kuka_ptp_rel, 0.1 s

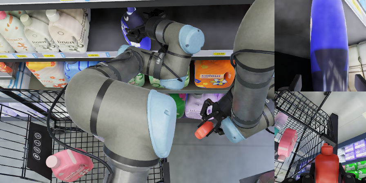R joints -80 -132 -148 5 134 70, 279 -208 -249, -20 65 -73, -89 -42 -14, 35. L joints -125 -146 -83 -6 139 133, 689 -85 -117, 73 42 -55, -49 87 1, 84. Camera 4 -7 860, 40 -1 -92, -27 -96 -10

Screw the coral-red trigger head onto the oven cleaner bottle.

R: GRIP(0.0)
L: GRIP(43.7)
